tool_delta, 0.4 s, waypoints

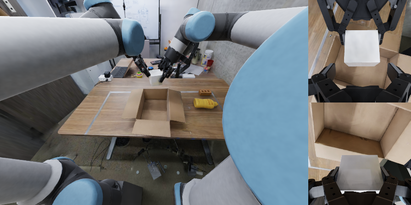R 25 284 477, -49 86 -12, 23 0 -97, 62. L -42 238 463, 48 87 12, 23 0 -97, 85. Camera 615, -1 72 69, 100 2 0

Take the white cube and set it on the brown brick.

R603436475503501506460 L501501491500500500501
